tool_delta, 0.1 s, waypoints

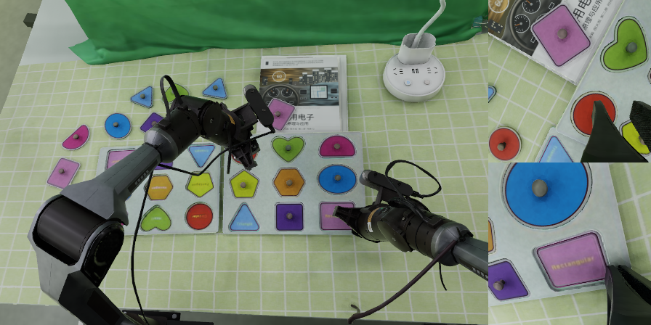R 138 815 220, -15 95 26, 91 24 -34, 5. L -78 740 383, 30 93 24, 42 10 -90, 31. Camera 837, -11 90 41, 99 12 0

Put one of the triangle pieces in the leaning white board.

R494507505497497502499 L498441504512499467501
